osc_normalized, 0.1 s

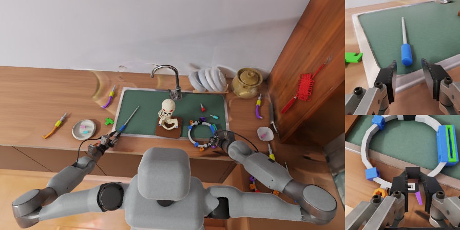R 416 -243 97, 56 26 -79, 36 -93 -6, 17. L 456 369 25, 87 -38 -30, -40 -92 0, 31. Camera -163 -35 1227, 55 3 -84, 6 -100 0

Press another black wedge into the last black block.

[-0.007, 0.001, -0.024, 0.000, 0.006, -0.001, 0.97, 0.000, 0.000, 0.000, 0.000, 0.000, 0.000, 0.36]
